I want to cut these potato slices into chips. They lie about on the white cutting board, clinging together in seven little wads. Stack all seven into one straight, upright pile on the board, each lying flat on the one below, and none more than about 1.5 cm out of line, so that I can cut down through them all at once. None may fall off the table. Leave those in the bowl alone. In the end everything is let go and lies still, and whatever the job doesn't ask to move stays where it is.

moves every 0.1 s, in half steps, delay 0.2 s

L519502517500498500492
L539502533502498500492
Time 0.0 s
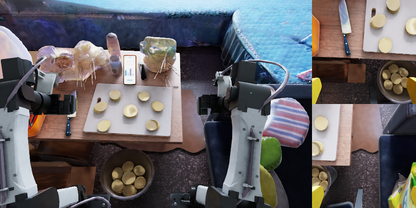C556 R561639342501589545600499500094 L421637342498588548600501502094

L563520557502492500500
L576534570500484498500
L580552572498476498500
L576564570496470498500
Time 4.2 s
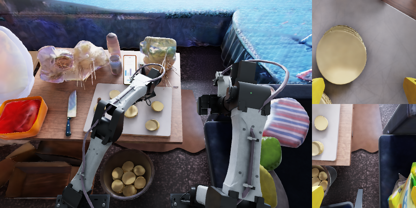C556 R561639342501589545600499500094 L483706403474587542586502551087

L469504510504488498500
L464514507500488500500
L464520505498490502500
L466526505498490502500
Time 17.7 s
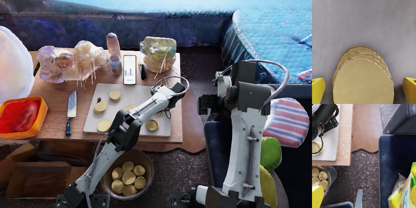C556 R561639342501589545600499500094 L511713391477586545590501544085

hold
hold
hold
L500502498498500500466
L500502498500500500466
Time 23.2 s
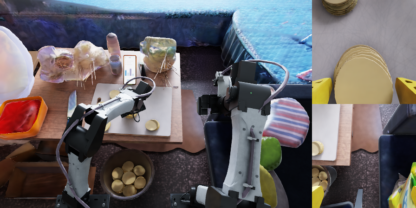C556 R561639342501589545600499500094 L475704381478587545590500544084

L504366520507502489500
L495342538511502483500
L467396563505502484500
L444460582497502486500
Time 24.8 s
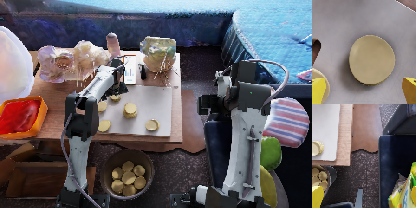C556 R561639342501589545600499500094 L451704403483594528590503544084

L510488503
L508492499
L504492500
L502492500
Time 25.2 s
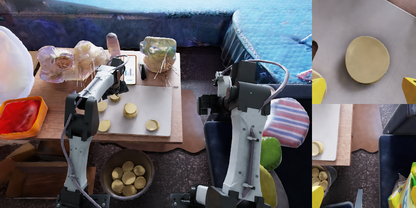C556 R561639342501589545600499500094 L453703404485594529590501543084

L498492502
L498492502
L498492502
L500494500
L500494500
L498496500
L498496500
L498496500
L498496500
L498496500
L500496500
L498496500
L500496500
L496512506
L495526510
L493536513
L492546507
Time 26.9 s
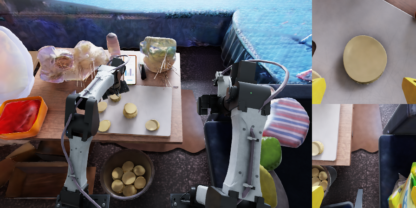C556 R561639342501589545600499500094 L453703404485594531591500543084

L492554503494500502500
L492562501492498503500
L492568497490498503500
L490576495488498503500
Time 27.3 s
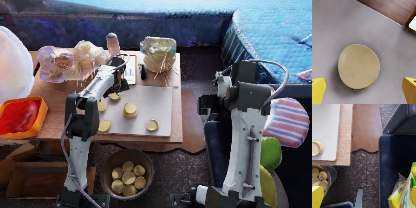C556 R561639342501589545600499500094 L454702408486592535591497542084

L487582493486498503500
L487586491484498503500
L487580489484498503500
L487572489486498503500
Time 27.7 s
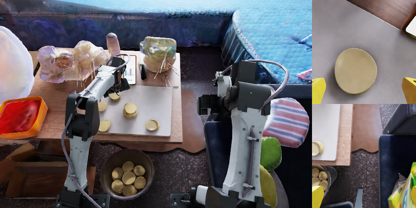C556 R561639342501589545600499500094 L454703409487592536591497542084

L487564491488498503500
L487562491488498503500
L487562489488498503500
L487562489488498503500
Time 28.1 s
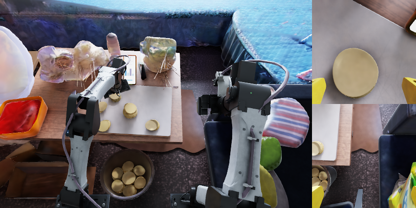C556 R561639342501589545600499500094 L454705409486592536591497542084

L487556487488498503500
L487540489490498503500
L492518495
L498502498
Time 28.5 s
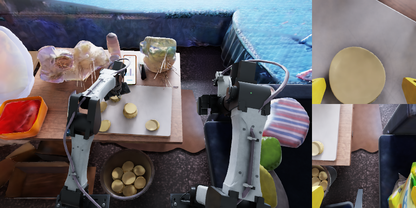C556 R561639342501589545600499500094 L453711408485594532591500542084

hold
hold
L500498500500500500466
L500498500500500500466
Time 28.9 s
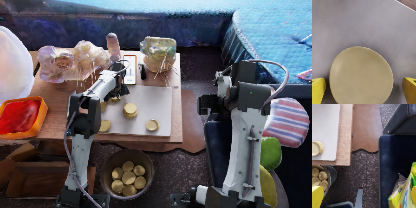C556 R561639342501589545600499500094 L452713407485594530590501543084

L500498500500500500484
L500498500500500500492
L500498500500500500492
L500498500500500500492
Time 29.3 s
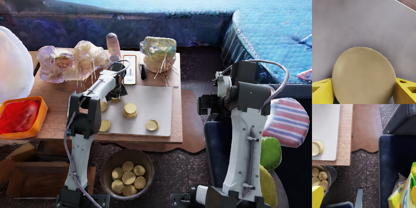C556 R561639342501589545600499500094 L452713407485594530590501543059

L504442504506502498490
L509386509514504497490
L523370482512512497490
L539356465516518497490
L560360441516522495490
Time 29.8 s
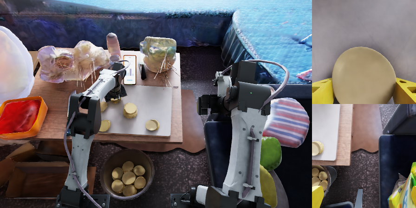C556 R561639342501589545600499500094 L452711404484595526591504542058

L583388426514526495490
L594422415510528495490
L595442411508526495490
L589470409504524496490
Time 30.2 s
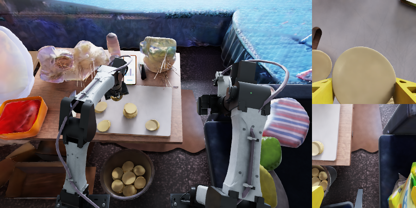C556 R561639342501589545600499500094 L461694393488594532595502531058

L587492409502524496490
L562494441504516496490
L534486471504506496490
L516470497508500493490
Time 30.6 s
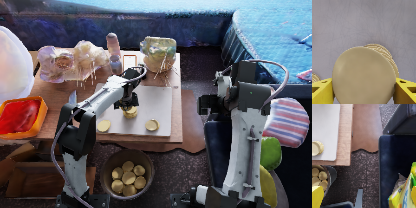C556 R561639342501589545600499500094 L472695379491595531598504518058

L510466503510498493490
L510466503510498493490
L510466503510498493490
L508470503508498493490
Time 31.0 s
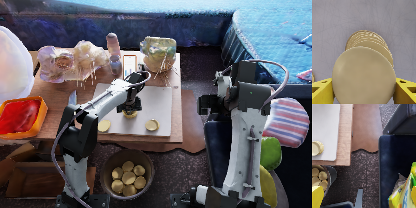C556 R561639342501589545600499500094 L474696377491595530599504516058

L506480502506498496490
L504494502
hold
hold
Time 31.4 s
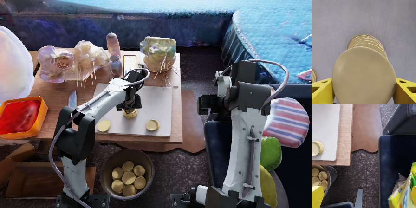C556 R561639342501589545600499500094 L475692377493594534598501518058

hold
L500514506
L499524512
L497532512
L495540508494502502490
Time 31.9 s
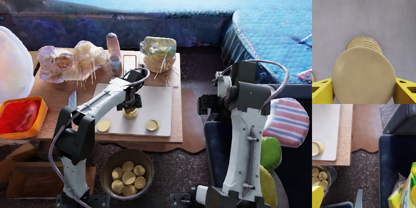C556 R561639342501589545600499500094 L475692378494593535598499518058

L494546506492502505490
L492552507490502507490
L490556507490502507490
L488554507490502507490
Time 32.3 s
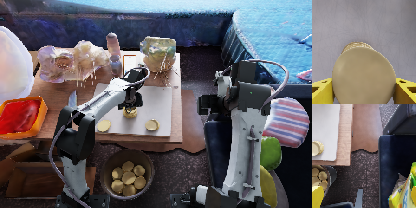C556 R561639342501589545600499500094 L477692380496593537598497518058

L486552507492502507490
L486548505490502507490
L486544501490500507490
L486540499490500507490
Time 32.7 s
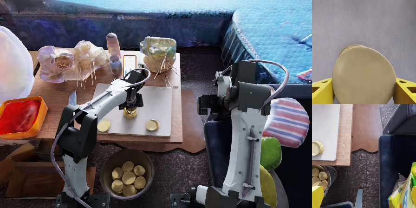C556 R561639342501589545600499500094 L477695382496593538598497517058

L488536499490500505490
L488536499490500505490
L488536499492500505490
L490530499492502505490
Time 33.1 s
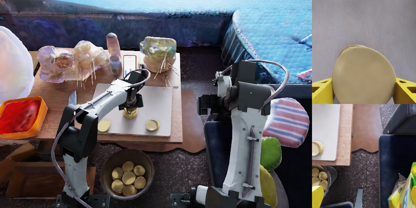C556 R561639342501589545600499500094 L477696382495593537598498518058

L494516498
L498508500
hold
hold
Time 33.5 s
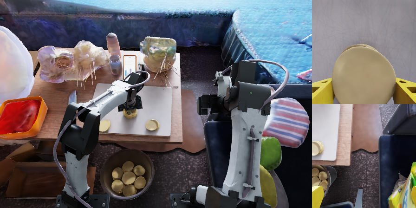C556 R561639342501589545600499500094 L475700381494594534599500517058

hold
L500500500500500500529
L500500500500500500529
L502448502504502498517
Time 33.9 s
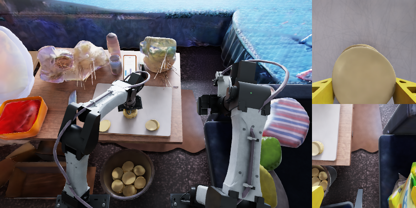C556 R561639342501589545600499500094 L475700381494594534599501517064

L506396504510504493500
L479392482506514494500
L449402458504522494500
L419436442500528494500
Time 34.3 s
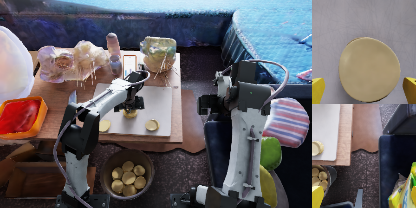C556 R561639342501589545600499500094 L474695379494595530599502515086

L407474437498532496500
L409510439494536498500
L411524439492538499500
L415544440488540499500
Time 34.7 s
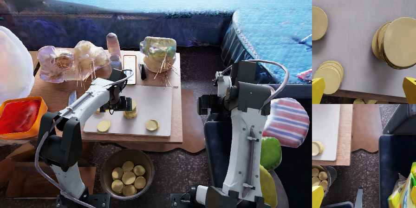C556 R561639342501589545600499500094 L457691369498597526600501504086

L417562442486542499500
L453540461492534499500
L486510479498524498500
L510488499506516498500
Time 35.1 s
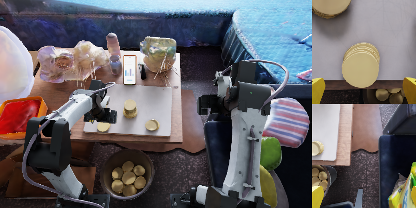C556 R561639342501589545600499500094 L441703359500599514599502490086

L510486501508510497500
L510486501508506497500
L510486501506504498500
L508484501506502498500
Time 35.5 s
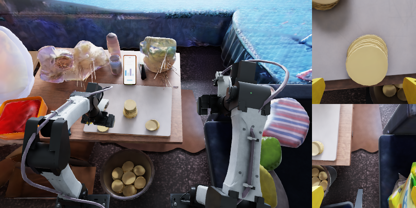C556 R561639342501589545600499500094 L441703359501599514599501484086

L504486502
L502490502
hold
hold
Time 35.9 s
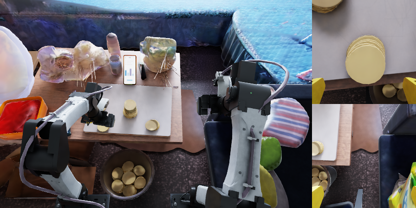C556 R561639342501589545600499500094 L442701359502599517599501483086

hold
L502520502
L502536506
L504546502
L504550498492500501500
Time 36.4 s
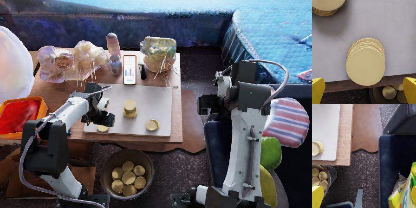C556 R561639342501589545600499500094 L442702361503598520599501483086

L504550494490500501500
L504546496492500501500
L504540496492500501500
L504538496492500501500
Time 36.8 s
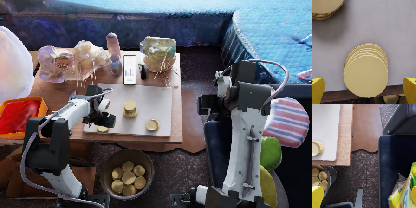C556 R561639342501589545600499500094 L442706362503598521599501483086

L506538496492500501500
L506540494492502501500
L505536492492500501500
L503530492492500501500
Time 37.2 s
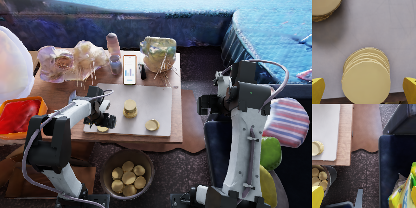C556 R561639342501589545600499500094 L442709362503598521599501483086

L504524494492500501500
L504522494492500501500
L504522494492500501500
L504520494492500501500
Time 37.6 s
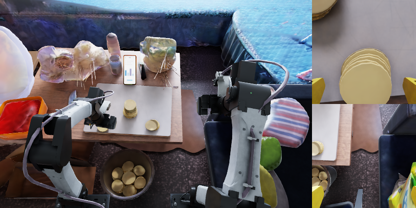C556 R561639342501589545600499500094 L442710362503598520599501483086

L504514496
L502506498
hold
hold
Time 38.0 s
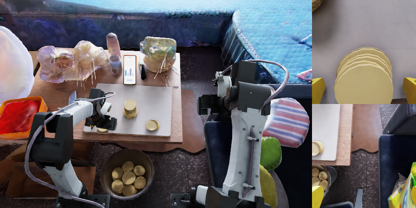C556 R561639342501589545600499500094 L443713361502599517598501482086

hold
L500498504
L500498504
L500496506
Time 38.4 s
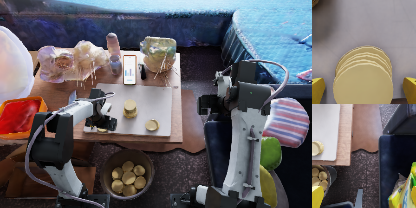C556 R561639342501589545600499500094 L442713361502599516599500483086

L500496506502500500466
L500496506502500500466
L500496504502500500484
L500498504502500500493
L500498504502500500493
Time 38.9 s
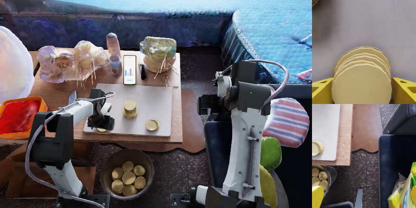C556 R561639342501589545600499500094 L443713361502599516599500483059

L500498504502500500493
L501450514508504499490
L504404522516506499490
L522376530516516499504
L543362535516524499500
L569394543510530499500
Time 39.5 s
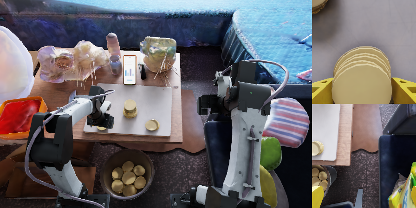C556 R561639342501589545600499500094 L443705362503599516598500482058

L584430544502532500500
L592456551500532500500
L594474551496532500500
L594490549496530502500
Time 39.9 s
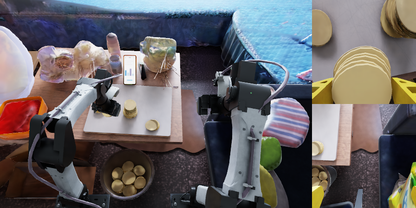C556 R561639342501589545600499500094 L457689371506598519594501466058

L594500551496530502500
L561508532496522502500
L525510512498512500500
hold
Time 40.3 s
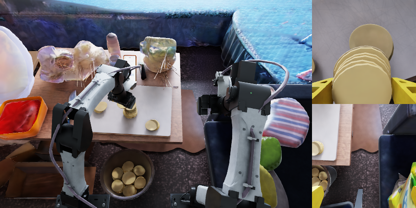C556 R561639342501589545600499500094 L473688379508599515588501453058

L496496500
L496496500
L494496500
L496496500
L498498498
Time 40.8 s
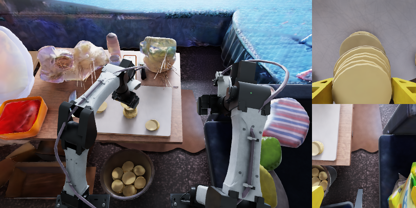C556 R561639342501589545600499500094 L474688379508599515587500451058

hold
hold
hold
hold
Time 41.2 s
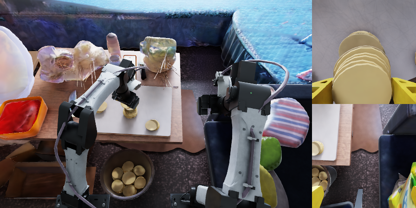C556 R561639342501589545600499500094 L474688379508599514587500450058

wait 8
L500510504
L503520508
L503528510
L502534504
L502540502494500502500
L502544502492500505500
L502550502490500505500
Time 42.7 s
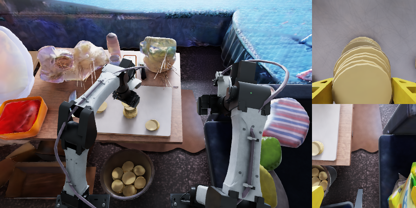C556 R561639342501589545600499500094 L474688381509598518587501450059

L502554502490500505500
L502548504492500505500
L502538502494500504500
L502534500494500504500
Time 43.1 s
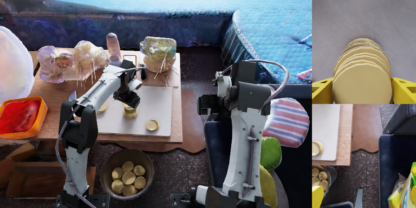C556 R561639342501589545600499500094 L475691382509598517587501450059

L502534498494500504500
L502534498494500504500
L500534496492500505500
L500532494492500505500
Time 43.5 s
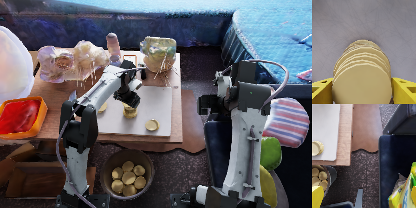C556 R561639342501589545600499500094 L475692382509598517587501450059

L502520496
L500508496
hold
hold
